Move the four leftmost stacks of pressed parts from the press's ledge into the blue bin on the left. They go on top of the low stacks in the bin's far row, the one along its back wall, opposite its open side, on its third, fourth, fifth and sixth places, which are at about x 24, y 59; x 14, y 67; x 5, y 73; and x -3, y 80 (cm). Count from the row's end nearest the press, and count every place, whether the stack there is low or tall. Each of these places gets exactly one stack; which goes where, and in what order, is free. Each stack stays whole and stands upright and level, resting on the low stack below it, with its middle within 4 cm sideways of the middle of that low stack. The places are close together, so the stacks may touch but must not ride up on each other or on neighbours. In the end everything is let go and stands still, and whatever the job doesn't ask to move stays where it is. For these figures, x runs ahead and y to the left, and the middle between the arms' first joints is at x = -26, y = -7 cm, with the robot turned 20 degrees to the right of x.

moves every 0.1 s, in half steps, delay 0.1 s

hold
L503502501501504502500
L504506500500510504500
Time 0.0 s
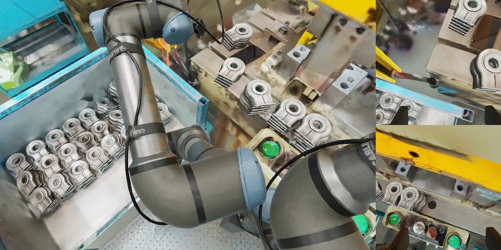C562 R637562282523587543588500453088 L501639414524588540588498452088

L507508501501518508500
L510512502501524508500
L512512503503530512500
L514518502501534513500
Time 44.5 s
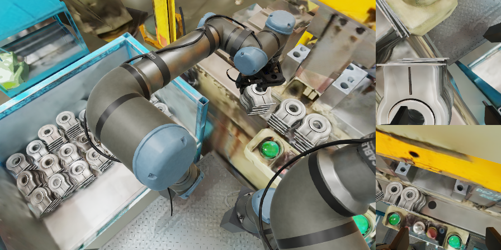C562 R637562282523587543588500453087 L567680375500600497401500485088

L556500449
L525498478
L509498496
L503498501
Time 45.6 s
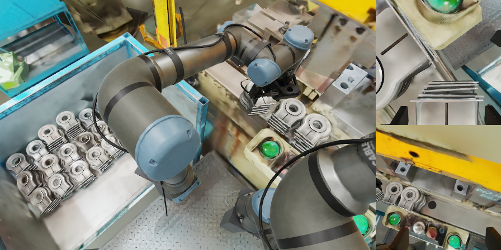C562 R637562282523587543588500453087 L577689371500600497401500486088

L496524511
hold
hold
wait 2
L499500498500500500460
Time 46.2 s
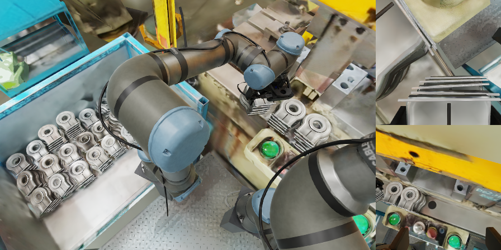C562 R637562282523587543588500453087 L576695374500600497401500486088

L499500498500500500460
L500500500500500500460
L500500500500500500460
L500500500500500500460
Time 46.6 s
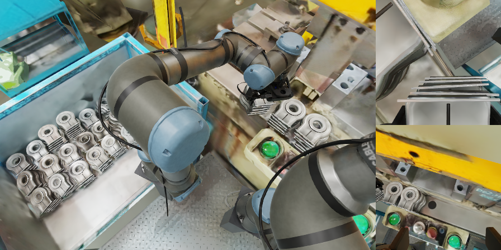C562 R637562282523587543588500453087 L576695374500600497401500486085

L500500500500500500460
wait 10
L500494500
L500490500
L500478500
L503468503
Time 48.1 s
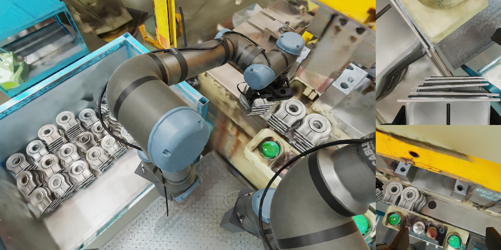C562 R637562282523587543588500453087 L576695374500600497401499486085

L503468503
L503480503
L503490501
L503494503
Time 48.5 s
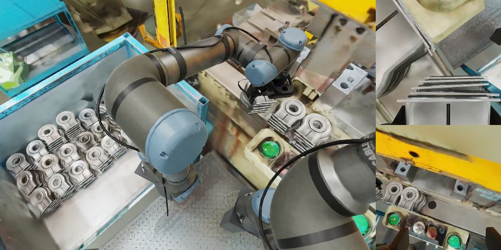C562 R637562282523587543588500453087 L576691374500600497401499486085

L503494503
L503494503
L503496501
hold
hold
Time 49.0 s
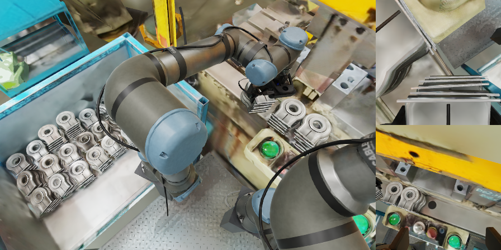C562 R637562282523587543588500453087 L576690374500600497401500486085

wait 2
L487496501500492500490
L459486505500472500490
L421478505500444500490
L396474503498424501490
L391476496498418501490
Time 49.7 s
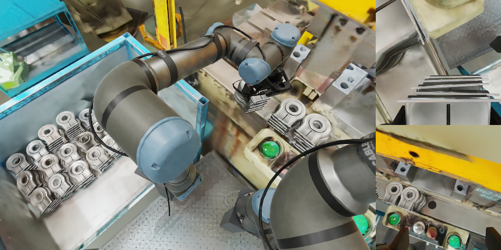C562 R637562282523587543588500453087 L568687375501600497407500464085

L404482495498428501490
L435492492500450500490
L468498497500476500490
L492502497500494500490
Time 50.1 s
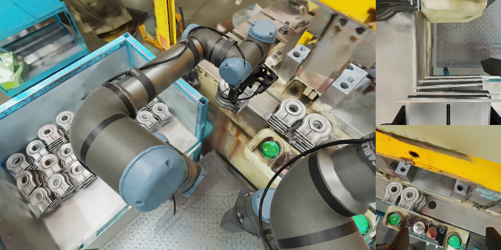C562 R637562282523587543588500453087 L553684374502600498428500431085

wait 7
L495502504
L483506521
L465510544
L445514568
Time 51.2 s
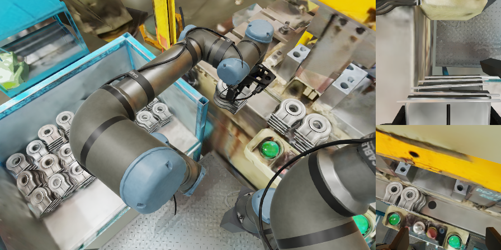C562 R637562282523587543588500453087 L549685377502600498429500430085

L424518585
L402524594
L382526599
L364530598
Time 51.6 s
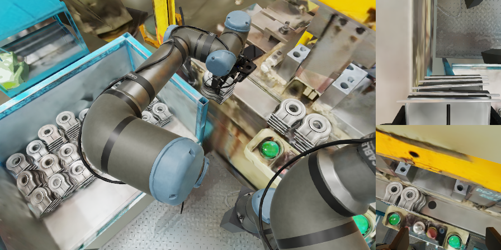C562 R637562282523587543588500453087 L536689391502600498429500430085

L347530593
L332534580500498500490
L321534565
L317534547
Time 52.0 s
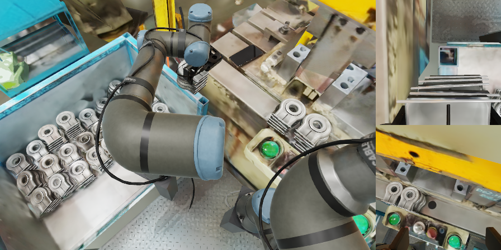C562 R637562282523587543588500453087 L508694407502600497429500429085

L317532532
L324530513
L333530499
L346528484
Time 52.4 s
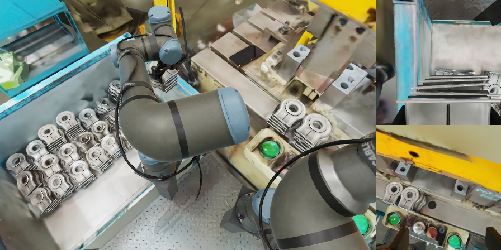C562 R637562282523587543588500453087 L475701412502600497429500429085

L364526476
L385522473
L409516473
L433512478
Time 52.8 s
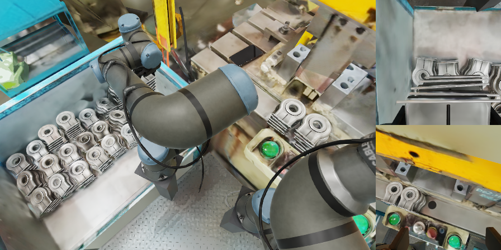C562 R637562282523587543588500453087 L451705408502600497429500429085

L460508483
L481504493
L495500498
hold
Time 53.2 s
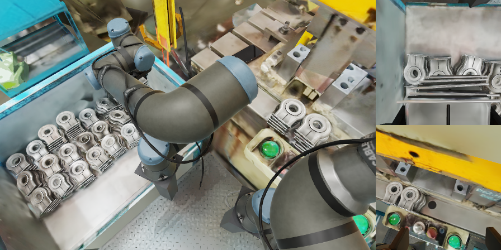C562 R637562282523587543588500453087 L444707405502600497429500429085

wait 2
L490500507
L467508519
L433518537
L397532553
L364550563
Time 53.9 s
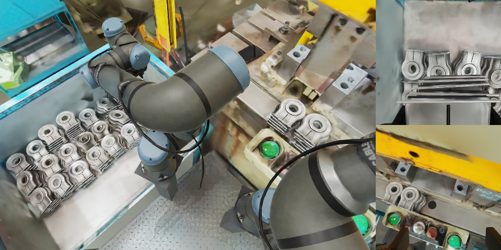C562 R637562282523587543588500453087 L437709409502600498429500429085

L336572565
L318596558
L305618544
L302640528
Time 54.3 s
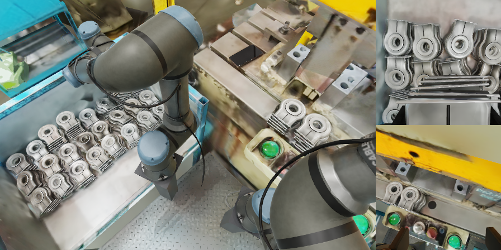C562 R637562282523587543588500453087 L408723420502600498429500429085

L307656510
L321668493
L342668479
L368660470
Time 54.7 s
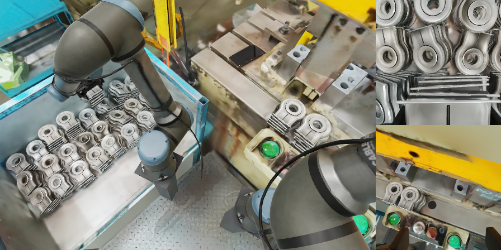C562 R637562282523587543588500453087 L374751421502600498429500429085

L397638465
L426610467
L455568478
L481532491
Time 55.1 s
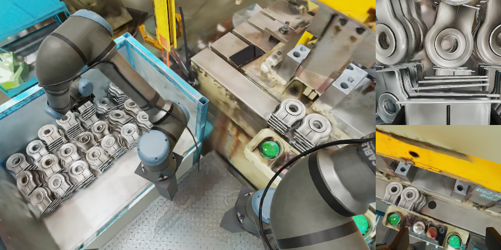C562 R637562282523587543588500453087 L356775415503600498429500429085

L495506498
hold
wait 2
L498524501
L498570501
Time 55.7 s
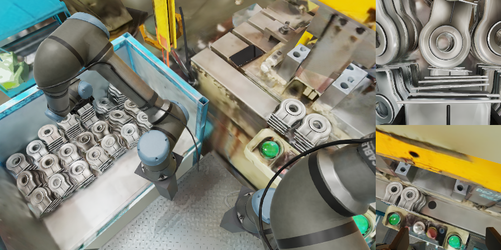C562 R637562282523587543588500453087 L355777415502600498429500429085

L500590500
L502560499
L500518500
hold
